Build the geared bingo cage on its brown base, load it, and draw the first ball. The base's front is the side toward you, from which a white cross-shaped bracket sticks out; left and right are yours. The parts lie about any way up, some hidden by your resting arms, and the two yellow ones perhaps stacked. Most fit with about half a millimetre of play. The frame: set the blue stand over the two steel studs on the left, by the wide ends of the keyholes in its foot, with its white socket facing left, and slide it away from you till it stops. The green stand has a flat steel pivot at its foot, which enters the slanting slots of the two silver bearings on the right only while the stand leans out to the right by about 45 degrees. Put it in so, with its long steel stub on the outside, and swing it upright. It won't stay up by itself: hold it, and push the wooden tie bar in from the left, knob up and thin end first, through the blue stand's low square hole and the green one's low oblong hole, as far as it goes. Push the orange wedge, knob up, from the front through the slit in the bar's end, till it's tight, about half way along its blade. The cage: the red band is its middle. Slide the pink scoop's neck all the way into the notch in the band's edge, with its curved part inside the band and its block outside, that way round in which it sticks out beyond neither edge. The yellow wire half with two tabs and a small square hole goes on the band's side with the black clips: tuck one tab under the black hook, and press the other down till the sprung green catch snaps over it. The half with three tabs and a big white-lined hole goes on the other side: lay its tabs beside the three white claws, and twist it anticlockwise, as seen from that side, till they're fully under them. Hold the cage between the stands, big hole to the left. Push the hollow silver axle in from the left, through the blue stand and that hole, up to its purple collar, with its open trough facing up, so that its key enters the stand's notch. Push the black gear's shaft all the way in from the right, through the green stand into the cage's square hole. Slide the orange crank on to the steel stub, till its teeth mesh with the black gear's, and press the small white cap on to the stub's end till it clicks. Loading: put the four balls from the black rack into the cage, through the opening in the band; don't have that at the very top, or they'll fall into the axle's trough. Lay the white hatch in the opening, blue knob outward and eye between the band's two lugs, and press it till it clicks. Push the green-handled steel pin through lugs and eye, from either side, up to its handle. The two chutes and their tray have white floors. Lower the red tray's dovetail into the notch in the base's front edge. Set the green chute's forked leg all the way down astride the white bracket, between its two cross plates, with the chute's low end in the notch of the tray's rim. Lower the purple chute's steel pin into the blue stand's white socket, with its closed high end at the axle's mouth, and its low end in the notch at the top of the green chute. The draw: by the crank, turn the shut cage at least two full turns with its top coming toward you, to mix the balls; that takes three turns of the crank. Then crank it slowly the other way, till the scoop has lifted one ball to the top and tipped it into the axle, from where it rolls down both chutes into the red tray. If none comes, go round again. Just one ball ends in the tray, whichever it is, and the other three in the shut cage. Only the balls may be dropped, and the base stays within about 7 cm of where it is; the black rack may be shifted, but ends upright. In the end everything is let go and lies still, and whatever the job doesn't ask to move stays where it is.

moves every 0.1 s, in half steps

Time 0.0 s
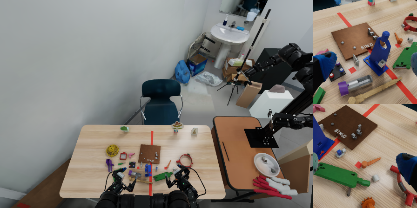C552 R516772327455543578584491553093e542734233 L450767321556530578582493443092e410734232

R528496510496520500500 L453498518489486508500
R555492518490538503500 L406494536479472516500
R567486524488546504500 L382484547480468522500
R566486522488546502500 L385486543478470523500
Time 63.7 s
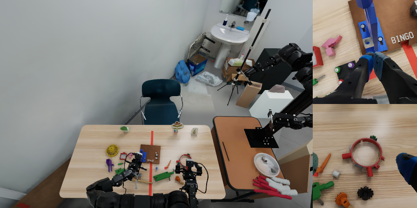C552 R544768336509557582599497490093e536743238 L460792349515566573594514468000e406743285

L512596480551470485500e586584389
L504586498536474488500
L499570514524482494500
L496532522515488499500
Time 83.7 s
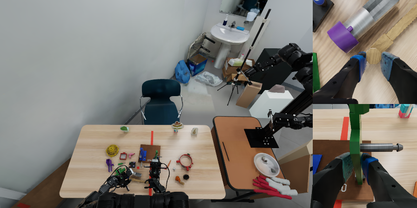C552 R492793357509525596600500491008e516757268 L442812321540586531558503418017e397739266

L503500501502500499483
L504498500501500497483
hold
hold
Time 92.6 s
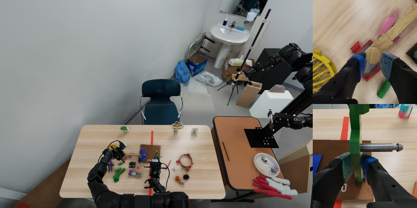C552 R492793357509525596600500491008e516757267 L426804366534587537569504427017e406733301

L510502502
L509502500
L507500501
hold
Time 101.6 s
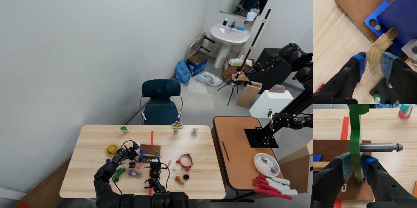C552 R492793357509525596600500491008e516757267 L451804366537586535565503424018e413737303

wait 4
L503498501501500502490
L504498500
L502504499
L502508499
L503506501
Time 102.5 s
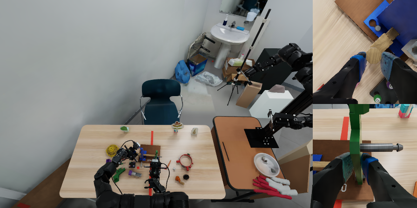C552 R492793357509525596600500491008e516757267 L452804366537586535564504424018e413737303

L505500504
L498496505
L496494505
L496496500
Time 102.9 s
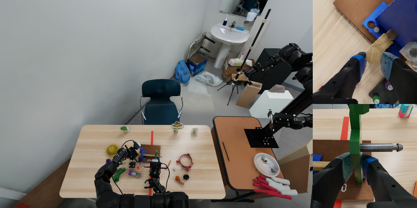C552 R492793357509525596600500491008e516757267 L452804366537586534564503423017e414737304

L494498497
L500500496
L499502494
L501504497
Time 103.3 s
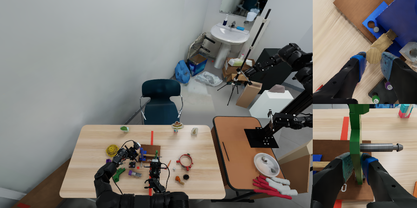C552 R492793357509525596600500491008e516757267 L452804366536586535565504424017e413737303

L504504498
L502502499
L500500500
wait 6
L501500502
L504500503499498503490
L506502499
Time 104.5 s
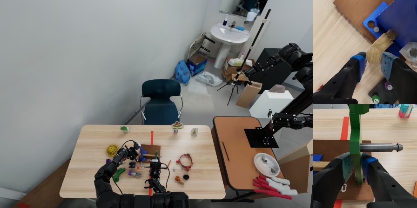C552 R492793357509525596600500491008e516757267 L452804366536587535565504424018e414737303

L510502497500500500490
L510504497
L512504496
L516504496
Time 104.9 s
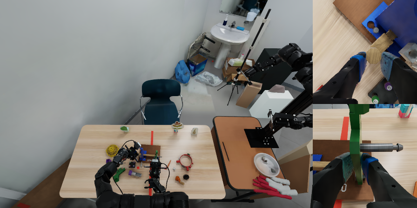C552 R492793357509525596600500491008e516757267 L453804366535587535565504424018e414737304

L518502495
L514502497
L510502497
L510502497
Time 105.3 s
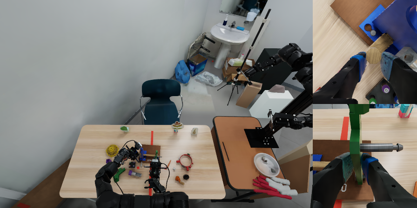C552 R492793357509525596600500491008e516757267 L454804366535587535565504424018e415737304

L507502496
L505502497
L505502497
L504502498
L504502498
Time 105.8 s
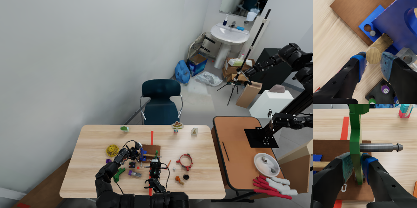C552 R492793357509525596600500491008e516757267 L454805365535587535565505424018e415737304

L504502498
L504502498
L504502498
L504502498
R500500500500500500514 L504502498
R500502500500500500512 L504500498
R500500500500500500509
hold
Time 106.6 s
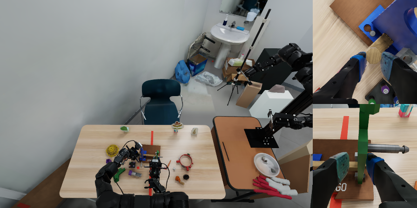C552 R492794357509525596600500491019e516757267 L454805365535587535565505424017e415737304

hold
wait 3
R499494480
R497490461
R519502442486492499500
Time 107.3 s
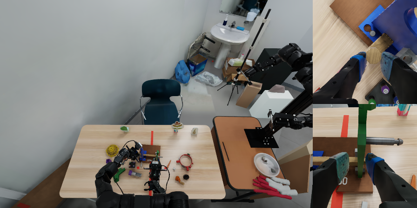C552 R492793352508528596600500491019e519756263 L454805365535587535565505424017e415737304

R541514433471484497500
R568522439461478496517e585472442
R572526448454474499517e582464454
R582528454454476499509
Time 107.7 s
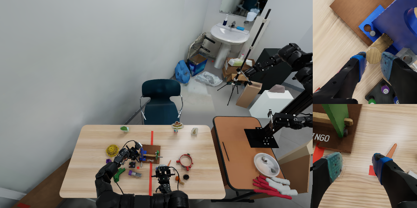C552 R504800340494555583600498508035e534751255 L454805365535587535565505424017e415737304

R584528458455474497500
R553538481470482498500
R528546506486490499500
R507536510494496501500
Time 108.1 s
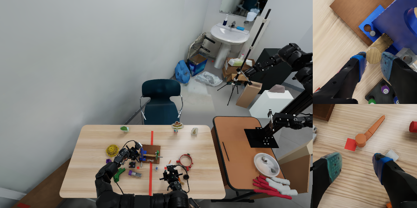C552 R514809336487571570598500519035e544747256 L454805365535587535565505424017e415737304

R505512509
R498500505
R497500506
R498500505
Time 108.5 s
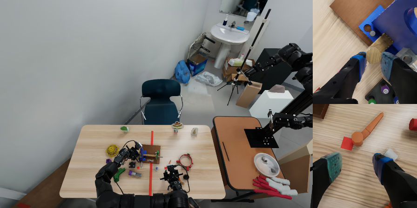C552 R515810336487571569598500519035e543747257 L454805365535587535565505424017e415737304

R498498505
R498496505
R498496505
R497498504
